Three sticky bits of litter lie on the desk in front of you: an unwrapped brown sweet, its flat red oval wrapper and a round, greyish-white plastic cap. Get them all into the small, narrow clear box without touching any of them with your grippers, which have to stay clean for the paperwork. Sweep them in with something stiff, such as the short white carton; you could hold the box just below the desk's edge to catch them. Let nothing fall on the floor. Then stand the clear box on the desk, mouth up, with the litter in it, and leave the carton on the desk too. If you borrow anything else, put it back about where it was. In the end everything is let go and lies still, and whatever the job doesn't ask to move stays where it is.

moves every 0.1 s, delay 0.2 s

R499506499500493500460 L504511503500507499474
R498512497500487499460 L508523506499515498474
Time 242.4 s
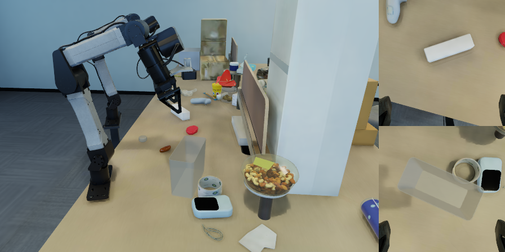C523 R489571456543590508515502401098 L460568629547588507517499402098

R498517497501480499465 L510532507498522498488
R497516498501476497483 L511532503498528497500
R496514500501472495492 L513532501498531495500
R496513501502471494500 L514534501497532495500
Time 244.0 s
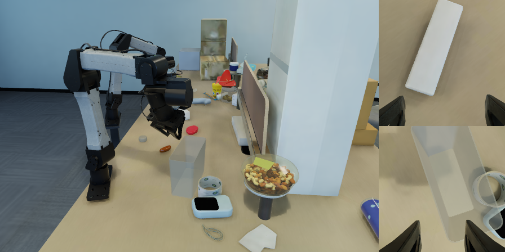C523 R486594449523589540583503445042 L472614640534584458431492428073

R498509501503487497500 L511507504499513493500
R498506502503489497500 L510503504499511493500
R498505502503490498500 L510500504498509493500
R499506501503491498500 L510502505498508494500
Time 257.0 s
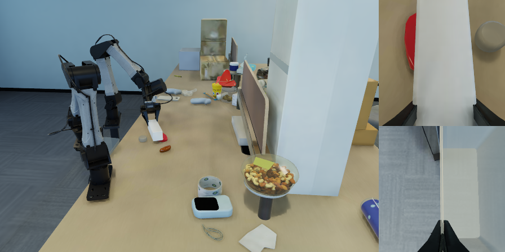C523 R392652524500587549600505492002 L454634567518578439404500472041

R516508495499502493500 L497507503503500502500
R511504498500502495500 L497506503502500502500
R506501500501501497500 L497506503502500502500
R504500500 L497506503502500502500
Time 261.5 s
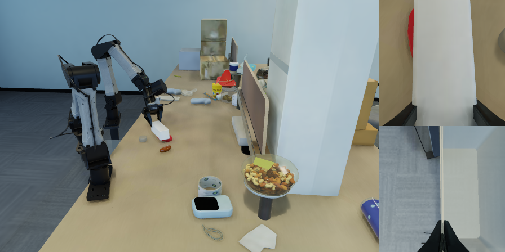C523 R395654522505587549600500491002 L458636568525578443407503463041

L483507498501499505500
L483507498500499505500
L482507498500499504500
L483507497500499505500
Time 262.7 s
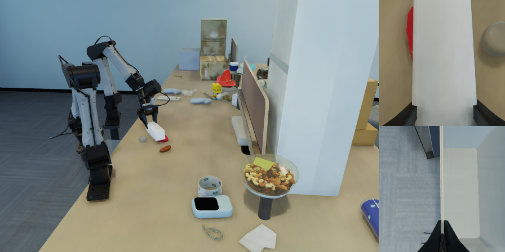C523 R395654522505587549600500491002 L453636566527579444408503460041

L494494500501501505500
L497482500503502505500
L506475500503503503500
L519471500502504499500
L537473501500504495500
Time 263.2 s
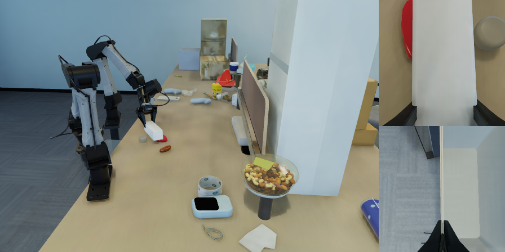C523 R395654522505587549600500491002 L450636567520583447408497460041

L549475503499505493500
L556477505499505492500
L556478506499505492500
L556480507499505492500
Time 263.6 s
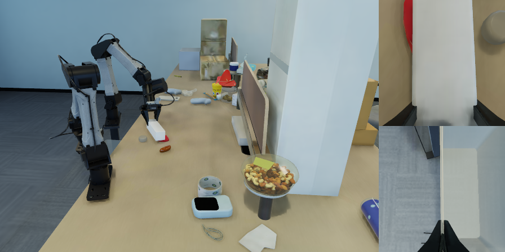C523 R395654522505587549600500491002 L455634570513587452408493463041

L554481508499505492500
L542482505498504492500
L537487504498504492500
L534491504498503493500
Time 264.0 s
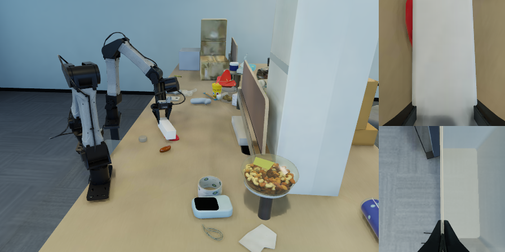C523 R395654522505587549600500491002 L468634573511588455406494466041

L531491504498502494500
L524496504498501494500
L520500504499500494500
L517503504499499495500
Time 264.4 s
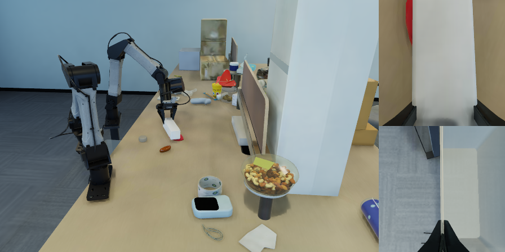C523 R395654522505587549600500491002 L473634573510588453405495470041

L515505504500499496500
L512504505500498497500
L510506506
L509509507
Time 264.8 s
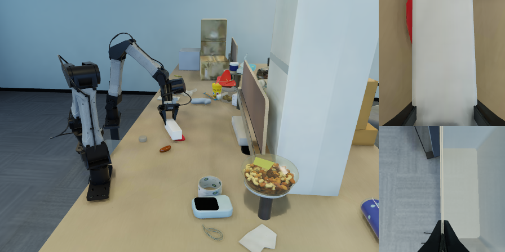C523 R395654522505587549600500491002 L476635573512587452404497471041

L508511507
L506514507
L505514508503498500500
L504513509503498501500
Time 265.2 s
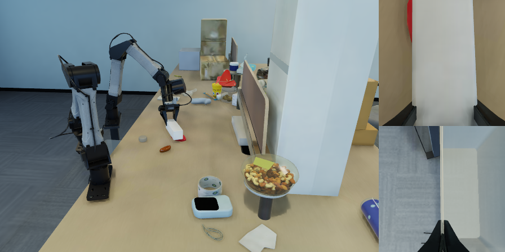C523 R395654522505587549600500491002 L477636572514585450404498471041

L503513509504498501500
L503513509504498501500
L503512509504498501500
L503512509504498501500
L503512509504498501500
L503512509504498501500
L503512509504498501500
L502499504504498501500
L500487500504498501500
L503471501504497500500
L504456502503498499500
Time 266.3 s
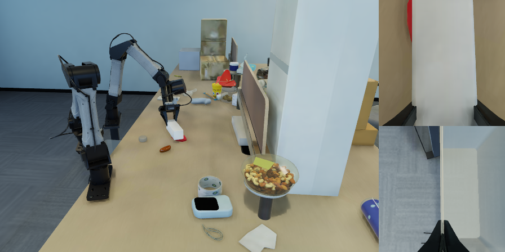C523 R395654522505587549600499491002 L477636572514585450404498471041

L512459500500498495500
L521464497497499490500
L522467493495499489500
L520468492494500490500
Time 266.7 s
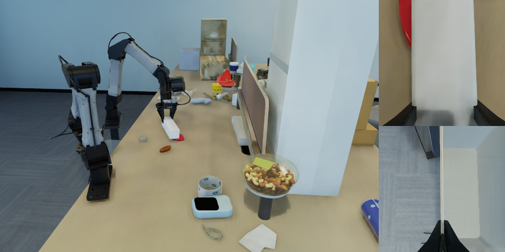C523 R395654522505587549600499491002 L472633574506590457405491468041

L520468492494500490500
L521468492494500489500
L517472492494500491500
L510481494495500494500
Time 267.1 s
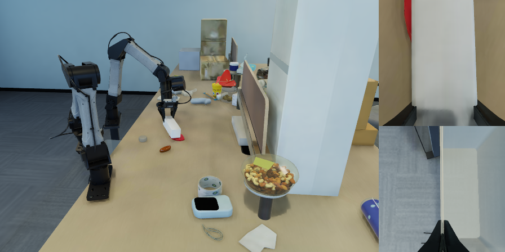C523 R395654522505587549600499491002 L474631574509590457405494468041

L505490495496501497500
L502497497
L502498498
L502499499
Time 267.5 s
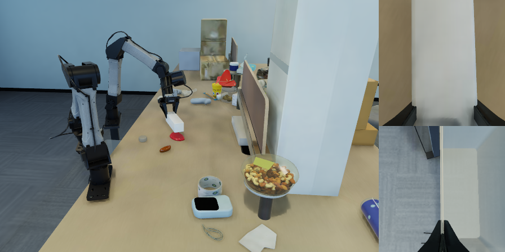C523 R395654522505587549600499491002 L477626573514588454405499468041

hold
hold
hold
hold
